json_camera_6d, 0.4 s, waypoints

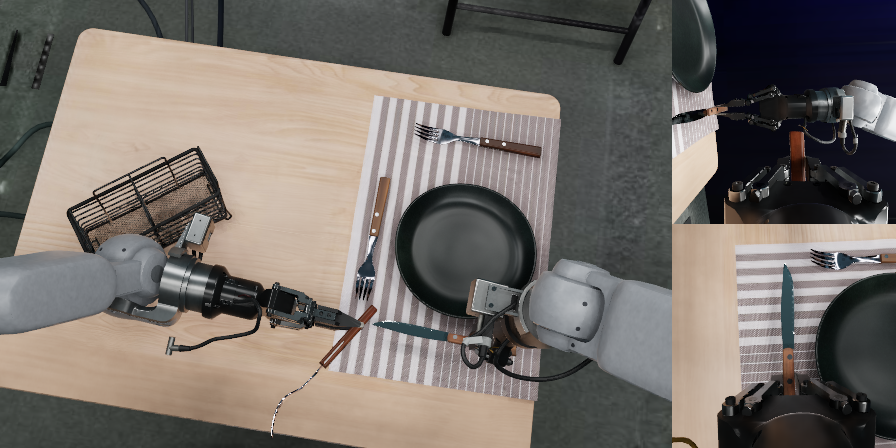R 191 165 1247, -24 26 94, 20 -93 31, 12. L 23 126 1108, 97 22 -6, 1 -30 -95, 15. Camera 1285, 0 -33 -95
{"right": {"position": [0.191, 0.165, 1.247], "rotation": [-0.952, -0.255, -0.169, 0.195, -0.931, 0.308], "gripper": 0.012}, "left": {"position": [0.023, 0.126, 1.108], "rotation": [0.230, -0.929, 0.291, 0.006, -0.297, -0.955], "gripper": 0.015}}

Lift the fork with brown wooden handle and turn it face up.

{"right": {"position": [0.190, 0.166, 1.254], "rotation": [-0.952, -0.255, -0.169, 0.194, -0.931, 0.309], "gripper": 0.000}, "left": {"position": [0.023, 0.127, 1.108], "rotation": [0.231, -0.928, 0.293, 0.005, -0.300, -0.954], "gripper": 0.000}}
